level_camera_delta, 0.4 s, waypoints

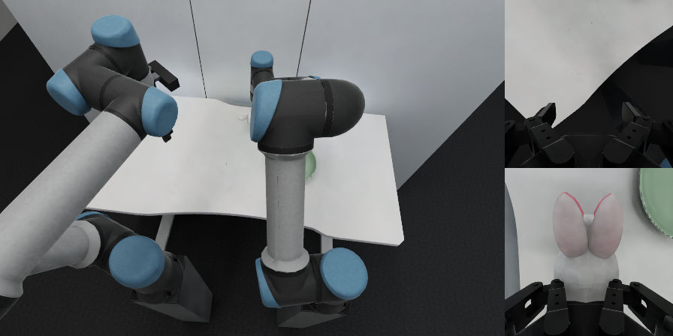R 40 923 807, -1 100 -1, -2 -1 -100, 38. L -248 621 499, 1 100 0, 70 -1 -71, 85. Camera 1006, 1 85 52, 100 -1 0

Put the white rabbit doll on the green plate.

R604495382501500500462 L500500500
